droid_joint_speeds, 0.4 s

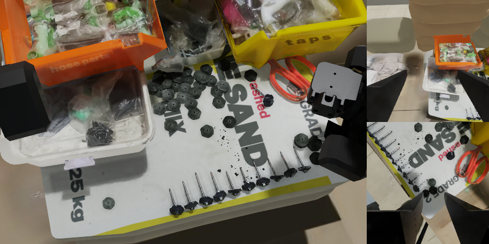R joints -32 95 58 -54 -16 -82, 256 -273 95, 13 24 -96, 77 -63 -5, 35. L joints -1 69 73 -44 0 1, 349 165 328, 75 -1 -66, -3 -100 -2, 86. Camera 104 5 739, 33 -11 -94, -31 -95 0

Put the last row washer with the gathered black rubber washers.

done
